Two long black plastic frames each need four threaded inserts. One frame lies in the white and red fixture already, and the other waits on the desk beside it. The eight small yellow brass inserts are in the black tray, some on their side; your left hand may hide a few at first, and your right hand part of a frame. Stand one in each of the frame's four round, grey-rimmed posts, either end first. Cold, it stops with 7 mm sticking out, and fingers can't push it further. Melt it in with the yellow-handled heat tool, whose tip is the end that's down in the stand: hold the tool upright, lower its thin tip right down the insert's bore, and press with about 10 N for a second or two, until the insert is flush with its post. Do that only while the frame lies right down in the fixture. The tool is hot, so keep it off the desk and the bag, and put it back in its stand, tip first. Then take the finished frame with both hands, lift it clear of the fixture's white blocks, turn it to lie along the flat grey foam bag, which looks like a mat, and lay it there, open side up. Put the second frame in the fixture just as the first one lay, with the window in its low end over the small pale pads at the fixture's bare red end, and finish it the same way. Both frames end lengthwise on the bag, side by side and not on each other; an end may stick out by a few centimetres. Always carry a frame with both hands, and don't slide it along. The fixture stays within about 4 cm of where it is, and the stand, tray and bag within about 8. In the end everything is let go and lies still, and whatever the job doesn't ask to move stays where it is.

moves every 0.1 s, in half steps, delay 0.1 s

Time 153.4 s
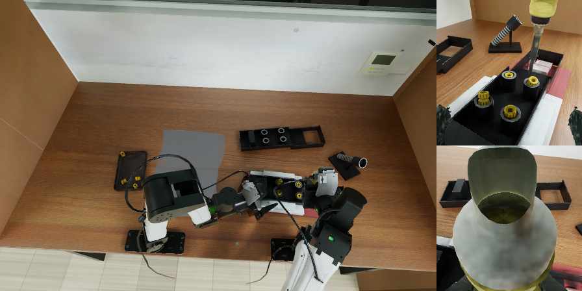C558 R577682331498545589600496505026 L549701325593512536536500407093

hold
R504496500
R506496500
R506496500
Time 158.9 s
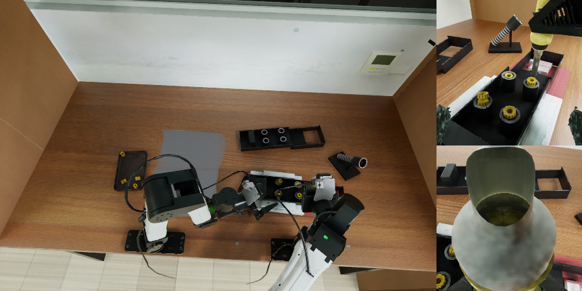C558 R580692331500546589600493504026 L549701325593512536536500407093

R490526499493498512490
R492526498493498512490
R492526498493498512490
R492526498493498512490
R492526498493498512490
R492526498493498512490
R492526498493498512490
R492526498493498512490
R492526498493498512490
R492526498493498512490
R492528498493498512490
R492532498493498512490
R492532498493498512490
R492532496493498512490
R492532496493500512490
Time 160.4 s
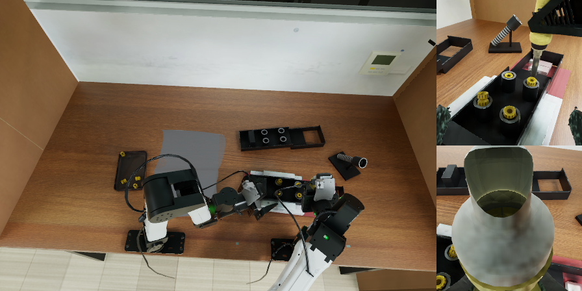C558 R580692331499546589600494504026 L549701325593512536536500407093

R492534496493498512490
R492534496493500512490
R492534496491500513490
R492534496491500513490
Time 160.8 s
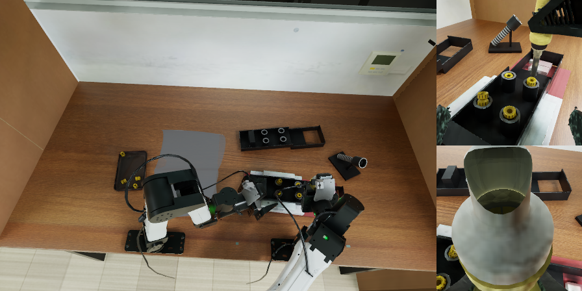C558 R580692331499545589600494504026 L549701325593512536536500407093

R492534496491500513490
R492536496491500513490
R494536496491500513490
R494536496491500513490
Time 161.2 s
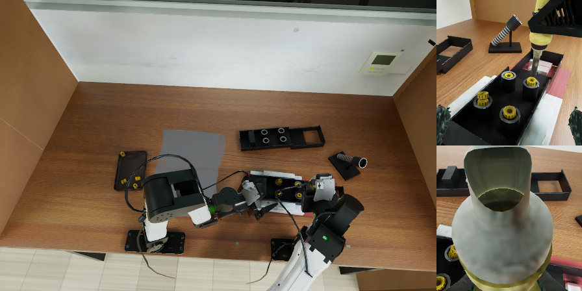C558 R580692331499545590600493504026 L549701325593512536536500407093

R494536496491500513490
R494536496489500513490
R494536496489500513490
R494536496491500513490
R494536496491500513490
R494536496489500513490
R494536496489500513490
R494536496489500513490
R494536496489500513490
R494536496489500513490
R494536496489500513490
R494536496489500513490
R494536496489500513490
R494536496489500513490
R494538496489500513490
R494538496489500513490
R494538496489500513490
R494538496489500513490
R494538496489500513490
R494540496489500513490
R494540496489500513490
R494540496489500513490
R494540496489500513490
R494540496489500513490
R494538496489500513490
R494538496489500513490
R494540496489500513490
R494540496489500513490
R494540496489500513490
R494538494489500513490
R494540494489500513490
R494540496489500513490
R494540496489500513490
R494540494489500513490
R494540494489500513490
R500508500492500508490
R508478506496500506490
R513464509496500506490
R513450511
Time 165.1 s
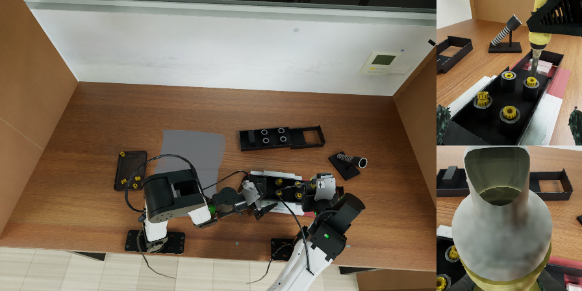C558 R580692332498546589600496504026 L549701325593512536536500407093

R506436508
R502422506508496494490
R500410506511496489490
R498406508513494489490
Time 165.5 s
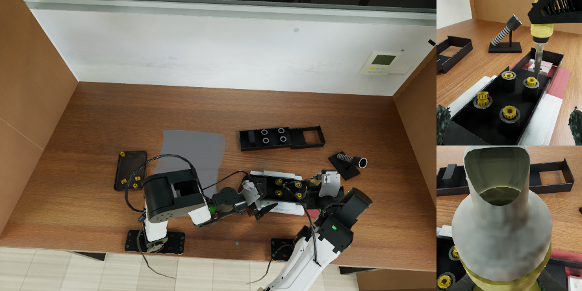C558 R581689332497551586600502503026 L549701325593512536536500407093

R498426506510496493490
R498448504504496498490
R486458495513498489490
R475458485525500479490
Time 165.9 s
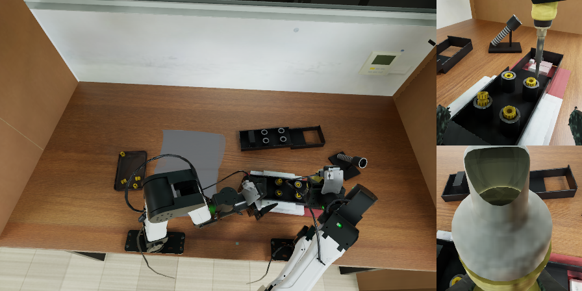C558 R580684332493552585600504505026 L549701325593512536536500407093

R479464485527502477490
R491488490515506485490
R510496497506510492490
R516490501505510490490
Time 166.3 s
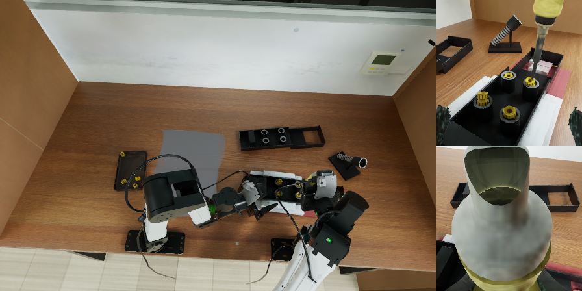C558 R574682329493544590600498509026 L549701325593512536536500407093

R520482501505510490490
R518480501507508488490
R514480503507506488490
R512480501507506488490
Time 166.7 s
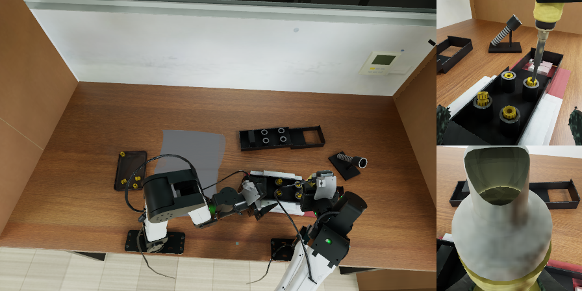C558 R575683329494544590600499507026 L549701325593512536536500407093

R512482501505506490490
R508486500504504492490
R504488502504502494490
R502488500
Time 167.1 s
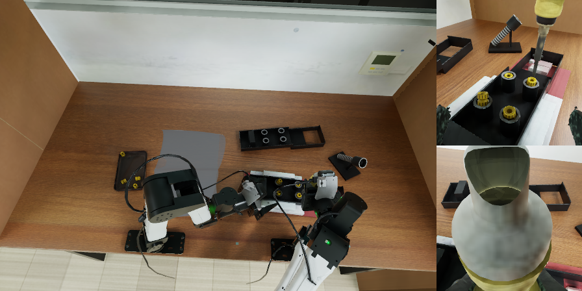C558 R577682330498542591600494504026 L549701325593512536536500407093

R500490500
R500492500
R500492500
R500492500
R500492500
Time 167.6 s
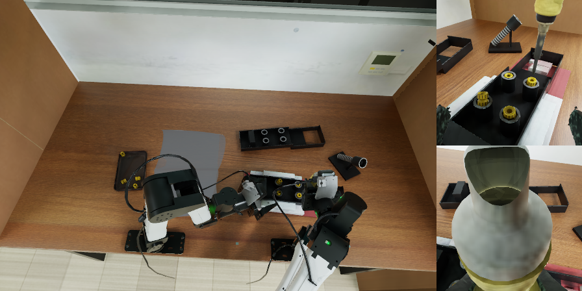C558 R577681330499542591600493504026 L549701325593512536536500407093

R498494500
R498496500
hold
hold
